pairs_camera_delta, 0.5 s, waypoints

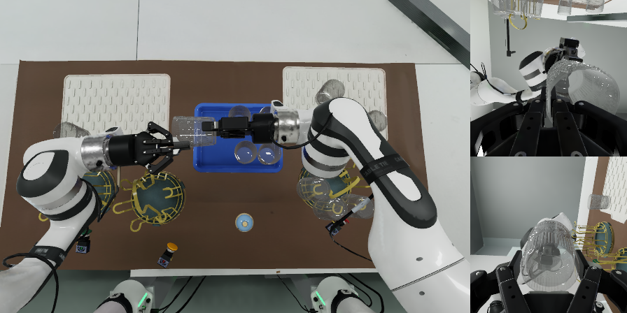R -72 -65 550, -100 2 -2, -2 7 100, 71. L -121 -26 540, 100 -9 4, -9 -97 21, 8. Camera 856, 2 -12 -99

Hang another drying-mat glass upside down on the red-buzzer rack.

R: position x=+0 y=+0 z=+1 rotation rx=-0.1 ry=+0.1 rz=+0.2 grip=-44 | L: position x=+0 y=+0 z=-1 rotation rx=+0.1 ry=+0.1 rz=+0.0 grip=+32
